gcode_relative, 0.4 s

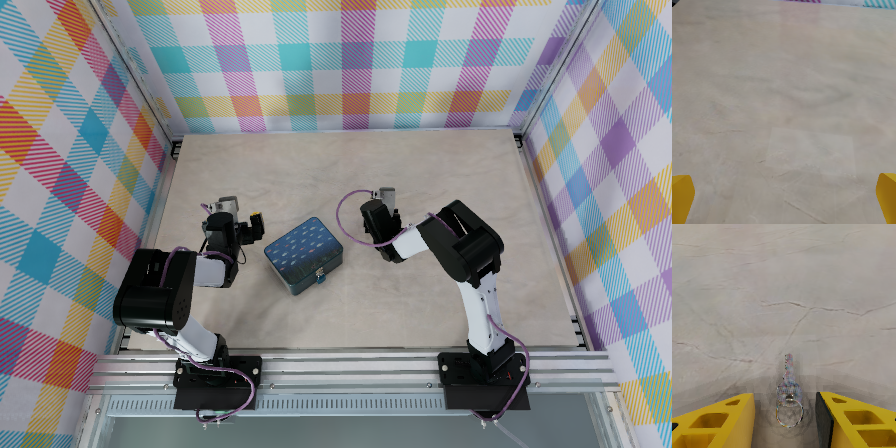R 439 -100 12, 84 -4 -55, -5 -100 0, 32. L 384 299 75, 88 8 -47, 12 -99 4, 94. Camera -165 9 966, 51 2 -86, -1 -100 -3

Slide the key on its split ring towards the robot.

T1 G91 G1 X0.5 Y-0.2 Z0.2 A-0.1 B-0.2 C0.0 S16.8
